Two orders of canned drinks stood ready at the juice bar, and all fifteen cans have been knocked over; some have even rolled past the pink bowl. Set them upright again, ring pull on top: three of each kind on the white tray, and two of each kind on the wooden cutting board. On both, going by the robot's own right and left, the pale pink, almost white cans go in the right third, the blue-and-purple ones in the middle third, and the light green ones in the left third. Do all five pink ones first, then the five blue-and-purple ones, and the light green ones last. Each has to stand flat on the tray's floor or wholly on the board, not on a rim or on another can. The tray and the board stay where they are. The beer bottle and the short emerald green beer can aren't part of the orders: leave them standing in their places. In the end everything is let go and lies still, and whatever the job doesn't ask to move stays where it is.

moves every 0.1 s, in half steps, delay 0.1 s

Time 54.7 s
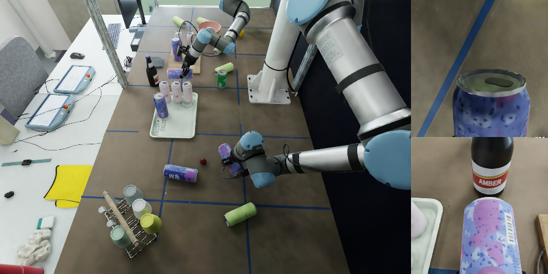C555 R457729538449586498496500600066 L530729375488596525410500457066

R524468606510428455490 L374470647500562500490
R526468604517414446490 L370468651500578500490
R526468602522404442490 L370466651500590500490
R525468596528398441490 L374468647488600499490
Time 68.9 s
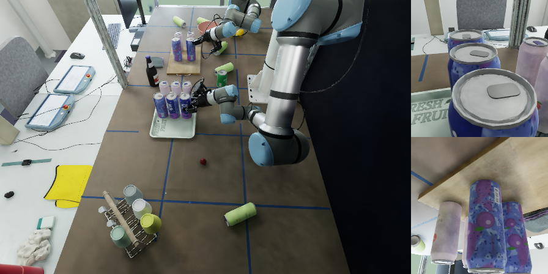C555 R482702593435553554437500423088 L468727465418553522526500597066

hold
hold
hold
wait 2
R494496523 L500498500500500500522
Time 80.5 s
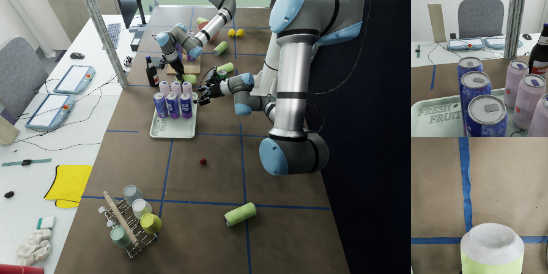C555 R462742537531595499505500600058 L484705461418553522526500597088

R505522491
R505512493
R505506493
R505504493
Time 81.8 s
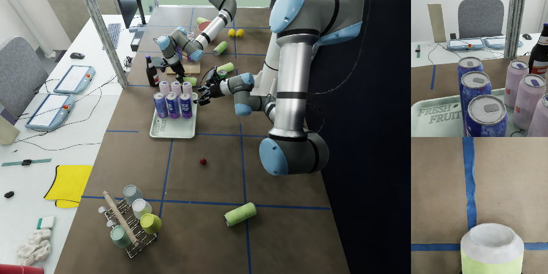C555 R463745536531595499505500600058 L484705461418553522526500597088

R500500502500500500530 L498500522
R500500502500500500530 L497500549
R500500502500500500530 L497502571498498498500
R496478502500500500525 L496504601497496494500
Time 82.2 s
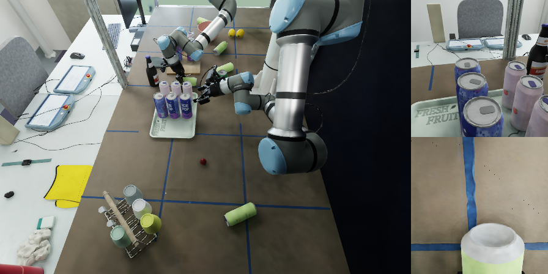C555 R463745536531595499505500600071 L483705464418553522526500597088

R494458503500500500507 L494504623497494488500
R497420512 L494504639496490484500
R498386524500502500500 L495504649496488480500
R524370560498514500500 L493502651494486477500
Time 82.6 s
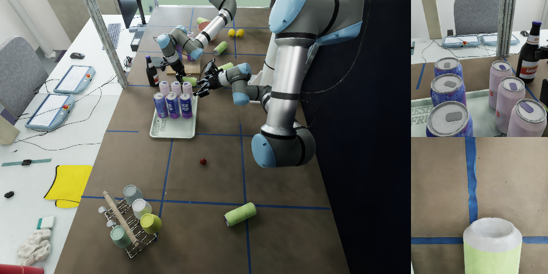C555 R464741536531595499505500600088 L483706478420557520524500597088

R549366590498524500500 L493504651493486475500
R576378621496544500500 L493508651493484473500
R596392641496562500500 L493512651495484472500
R605410650494580503500 L493518649495484472500
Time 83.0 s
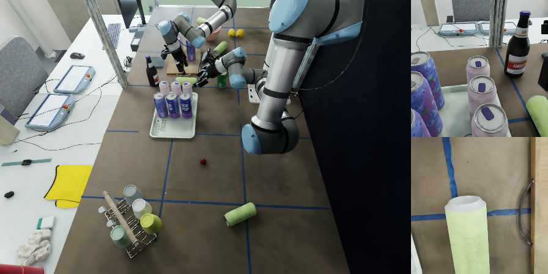C555 R468726545531595495514501599088 L482706496425565514518500598088

R612424656494594503500 L493526649495484472500
R612440654494604503500 L492538647497484474500
R611450652494610505500 L492550645497484474500
R609462648494616505500 L491562636498486478500
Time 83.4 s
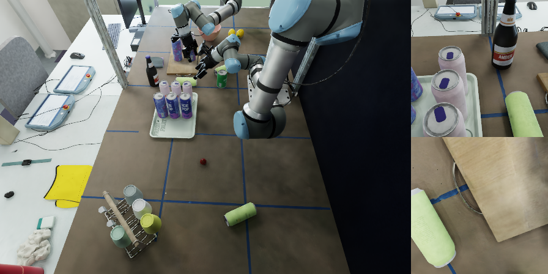C555 R481718563525595483549503587088 L481710514432573508512500599088

R607470646495620507500 L490568626498488480500
R605478646495622507500 L488570604499492486500
R605484644495622507500 L484570586499494490500
R606490642495622509500 L482564560499496494500
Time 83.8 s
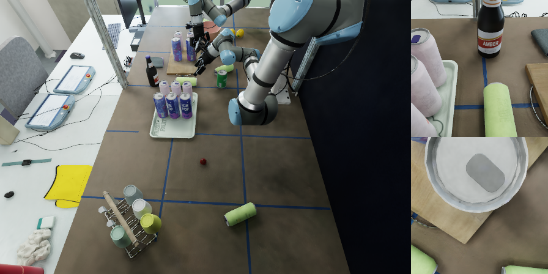C555 R494715581511595472584506554088 L480718530438579504507500600088

R607494644495622509500 L480556540
R607500646497620508500 L480544524
R609504648497616508500 L483534512
R612512654497610508500 L488522505
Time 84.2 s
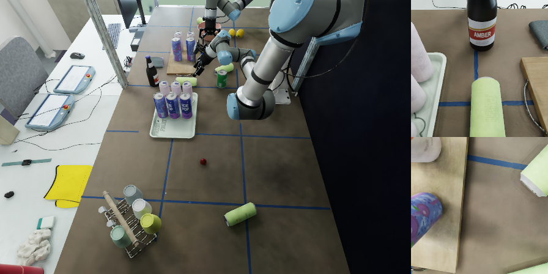C555 R507715599493595470599509506088 L478725535440580503505500600088

R614518660499604508500 L492514503
R616526661499590508500 L494508503
R614532662501578506500 L496504502
R596542639500556504500
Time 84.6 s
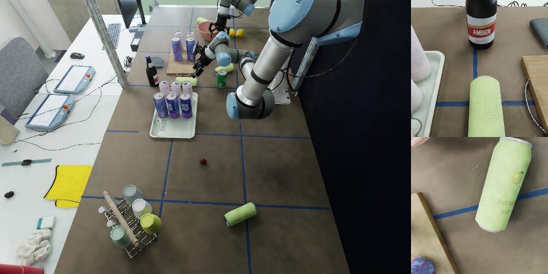C555 R521718618478595476592512463088 L477727536440580503505500600088

R578552615500538504500
R548552580500522502500
R527554552500512502500
R513540529500506500500
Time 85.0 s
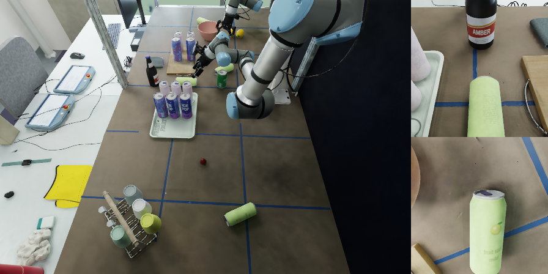C555 R531723633473594481584514447088 L477727536440580503505500600088

R506526516
R501516508
R500508504
R498504502
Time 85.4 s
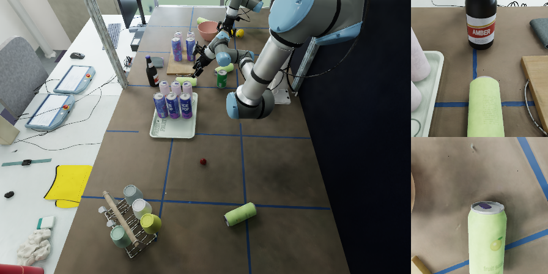C555 R533727635472594482583514445088 L477727536440580503505500600088

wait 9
L490522499
L478544500
L462576502
L448598503
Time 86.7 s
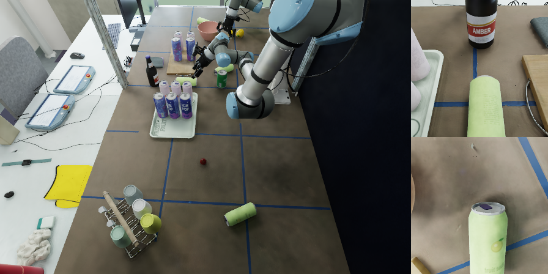C555 R532727635472594482582514445088 L476729536440580503505500600088

L448598505
L452590503
L462570504
L472552503
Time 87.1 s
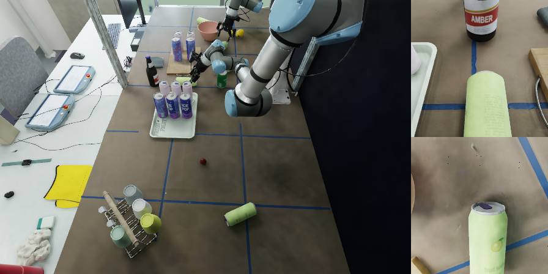C555 R532727635472594482582514445088 L470740536440580503505500600088

L480534502500500500460
L488520501500500500460
L492510501500500500460
L496504500
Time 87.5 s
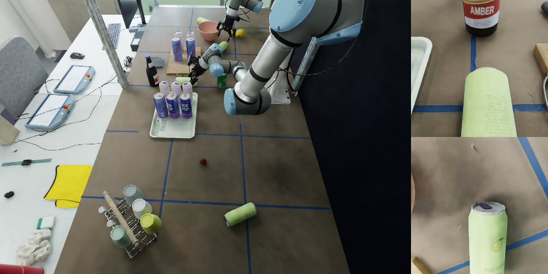C555 R532727635472594482582514445088 L468745536440580503505500600083

L498502500500500500460
L498500500500500500460
L498478500500500500460
L498456500500500500460
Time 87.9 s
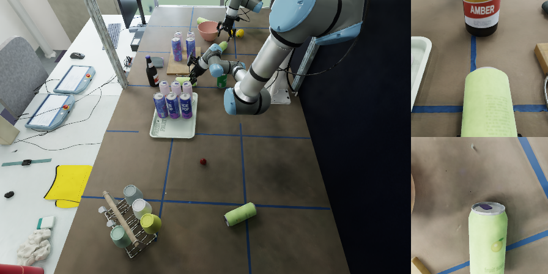C555 R532727635472594482582514445088 L467746536440580503505500600058

L500428500500500500460
L500408500
L500414498
L500426498
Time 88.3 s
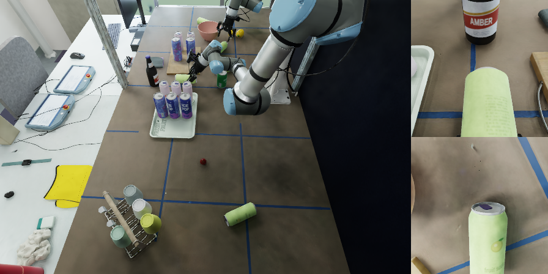C555 R532727635472594482582514445088 L467739537440580503505500600058

L500450496
L500468496
L500482496
L500492498
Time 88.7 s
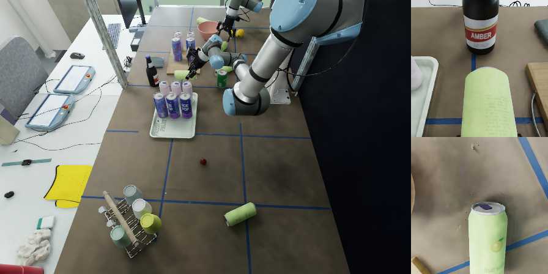C555 R532727635472594482582514445088 L467732537440580503505500600058

L500496498
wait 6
L506480495500496498490
L511460491500494496490
L521428484500474484490
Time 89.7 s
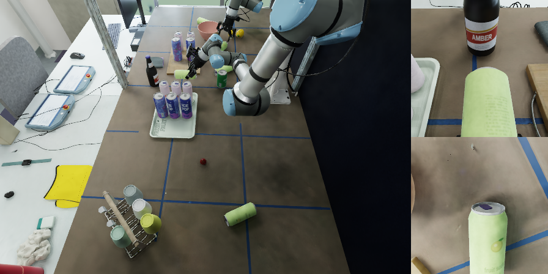C555 R532727635472594482582514445088 L467730536440580503505500600058

L530400477501454472490
L536386474508430457490
L540376476513412445490
L540380474520398438490
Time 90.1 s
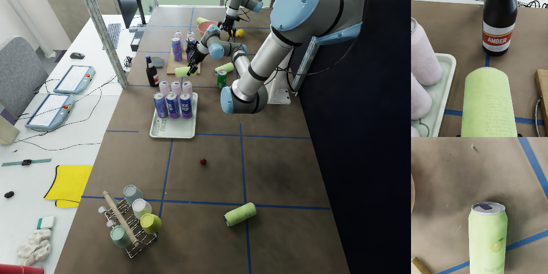C555 R532727635472594482582514445088 L470720534449586494488500599058

L540382474528388435490
L536388474538382436490
L534392475546378437490
L530396473555376442490
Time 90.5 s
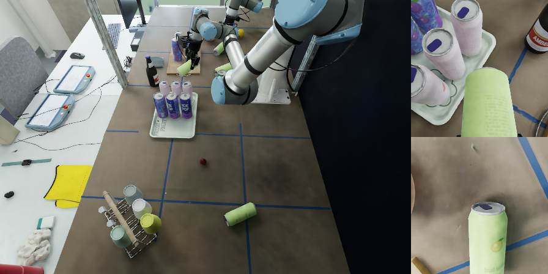C555 R532727635472594482582514445088 L474707530478597488446499584058

L523400472561376448490
L518408462568376457490
L512412457571376465490
L507418447576376474490
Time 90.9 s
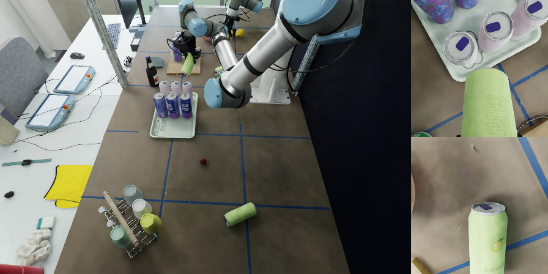C555 R532727635472594482582514445088 L477696526501600508411497545058

L502422440579378484490
L497430428578380494490
L490436421579382504490
L483440409576384515490
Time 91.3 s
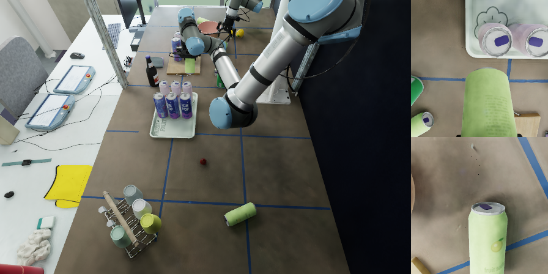C555 R532727635472594482582514445088 L477687520495592538400497494058

L478444402575384523490
L473450390567390530490
L468452379562396534490
L455458350549418529490
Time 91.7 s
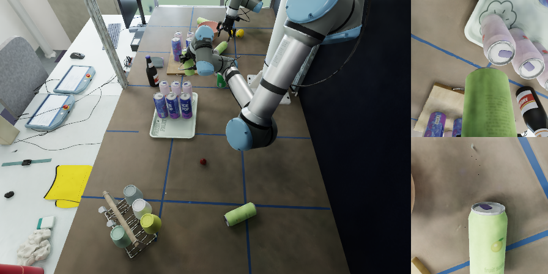C555 R532727635472594482582514445088 L473682508464576553415497447058

L447464326537438525490
L437474303524460516490
L429486290513478509490
L420496281507488505490
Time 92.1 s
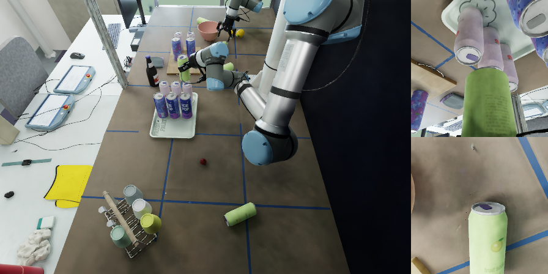C555 R532727635472594482582514445088 L467678488441562551434499425058

L416508279504494502490
L410526282
L405540284
L399570307
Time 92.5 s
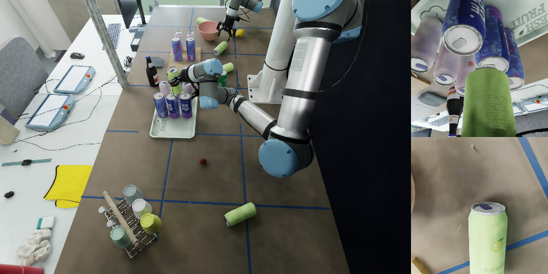C555 R532727635472594482582514445088 L457678462438560550437500422058

L395592327
L396630378
L396660420
L404682461
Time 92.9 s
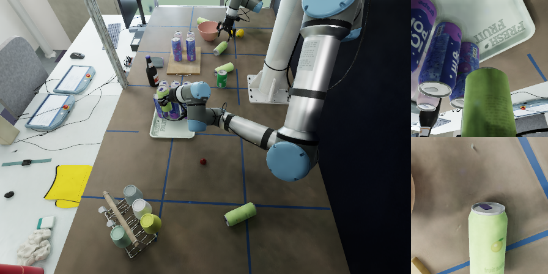C555 R532727635472594482582514445088 L444689441438560550437500422058

L412696486
L436684500
L454668506
L473636507
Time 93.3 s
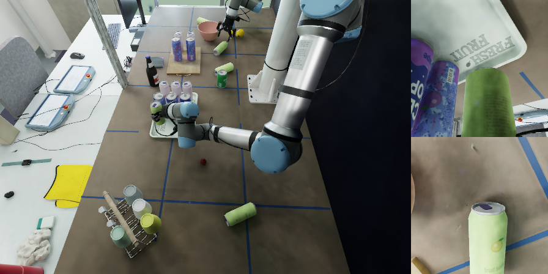C555 R532727635472594482582514445088 L433711437438560550437500422058

L486610505
L494580505
L498560504
L500538504
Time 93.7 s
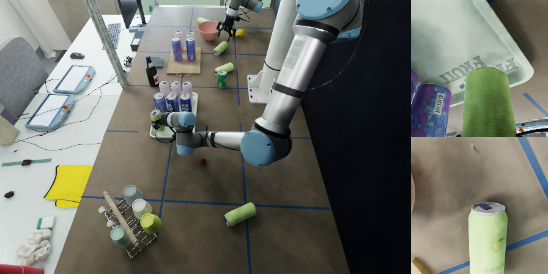C555 R532727635472594482582514445088 L431725437438560550437500422058

L500524504
L501514506
L501508506
L501504506
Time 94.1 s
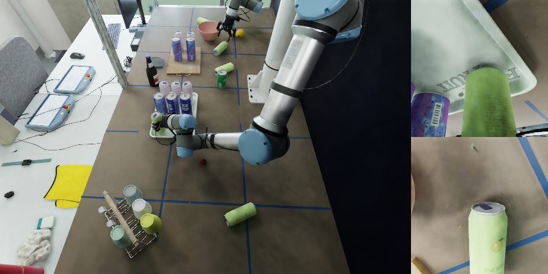C555 R532727635472594482582514445088 L431729437438560550437500422058

L500502504
L502502504
hold
hold
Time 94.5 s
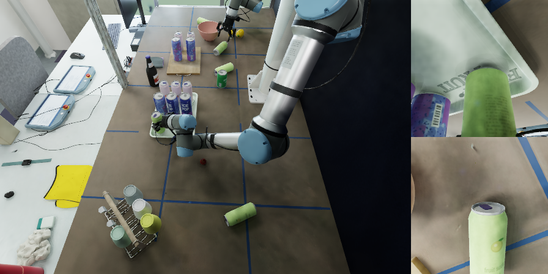C555 R532727635472594482582514445088 L431729438438560550437500422058

hold
hold
hold
L500498500500500500530
L500498500500500500530
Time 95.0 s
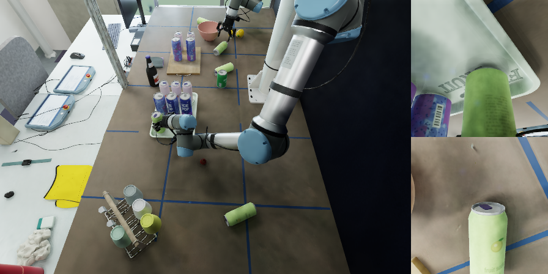C555 R532727635472594482582514445087 L431729438438560550437501422058

L500498500500500500530
L500500498500500500530
L511490489498500500529
L522478478498500500513
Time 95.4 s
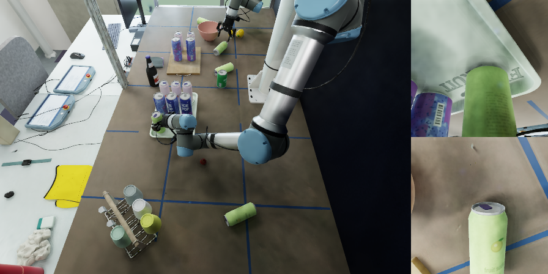C555 R532727635472594482582514445087 L431729438438560551437501422082

L553458467
L580440458
L620442478498506496500
L653446501493510493500
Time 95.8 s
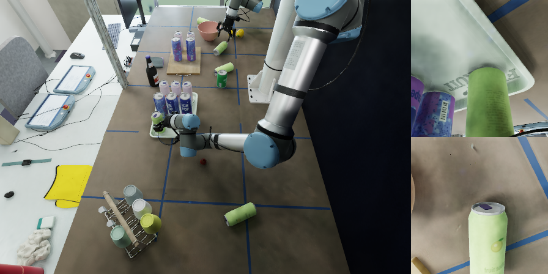C555 R532727635472594482582514445087 L436725435438560550437500422088

L679464527489522487500
L695478543482530482500
L701490521476542476500
L702496494471550475500
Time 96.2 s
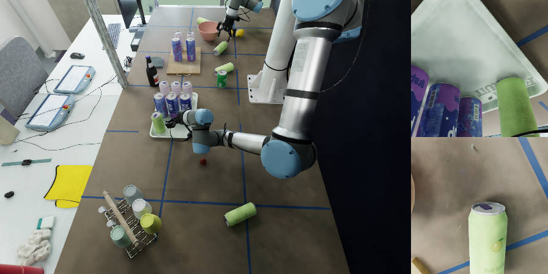C555 R532727635472594482582514445087 L456719436445565552431500427088

L695500455465558473500
L683502424463564473500
L671502397459572476500
L659500378460576478500
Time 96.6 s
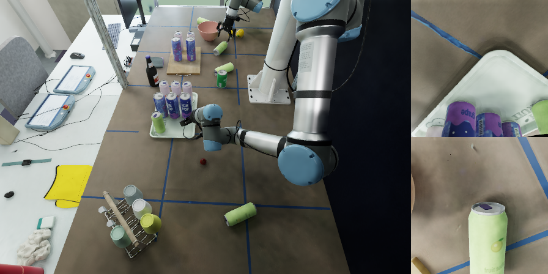C555 R532727635472594482582514445087 L479720433465577552417499445088

L650500367460580484500
L643498357462584486500
L636498352469586491500
L630498347473590495500
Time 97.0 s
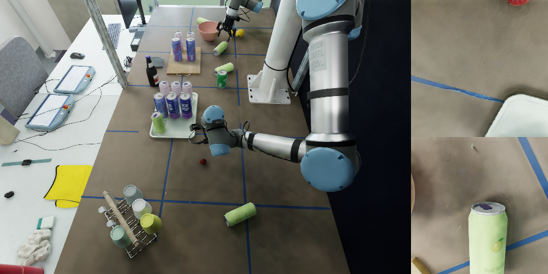C555 R532727635472594482582514445087 L498720417487588546403499475088

L625498341482592498500
L621498337488594499500
L616498334498594498500
L612498330504594498500
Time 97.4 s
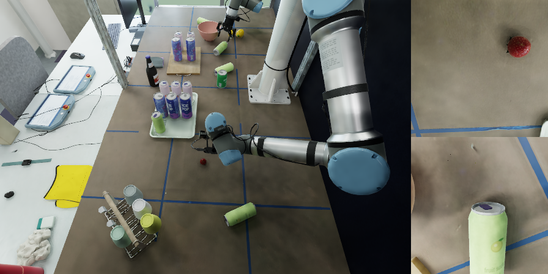C555 R532727635472594482582514445087 L513720398505592538401500513088

L602498329512590495500
L596500328515588492500
L580500335517578490500
L571498344517572488500
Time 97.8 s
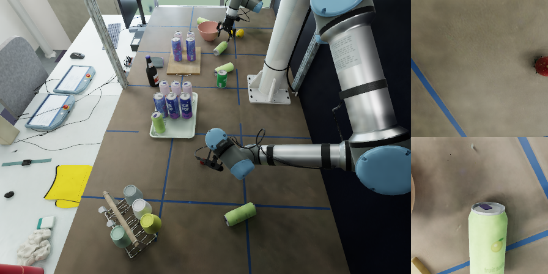C555 R532727635472594482582514445087 L525720378521591535413501550088

L558498350517564486500
L550498352517560486500
L541498345517558484500
L536498336517558484500
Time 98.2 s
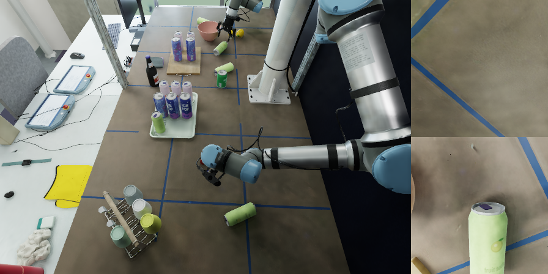C555 R532727635472594482582514445087 L531720361534588533429501570088

L526498311516558482500
L517498287516560480500
L514500272514554481500
L509502264514548481500
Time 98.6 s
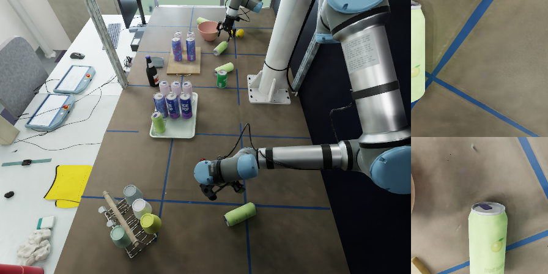C555 R532727635472594482582514445087 L533721344544585529444501583088

L510512290513538485500
L509522324509528487500
L511530384507516491500
L507538431504508496500
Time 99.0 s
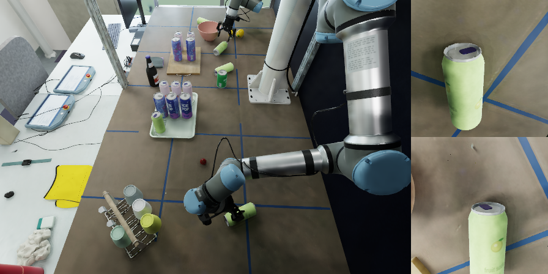C555 R532727635472594482582514445087 L534723319554581524459501591088

L506530463
L502522482
L501512492
L500508498
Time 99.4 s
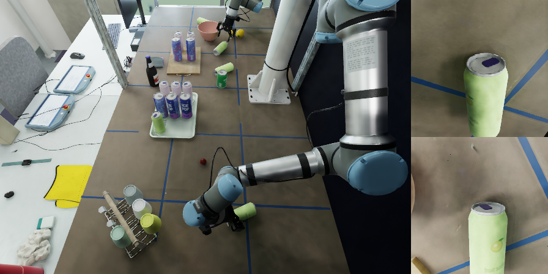C555 R532727635472594482582514445087 L535726312555580523461500592088

L500504500
hold
hold
hold
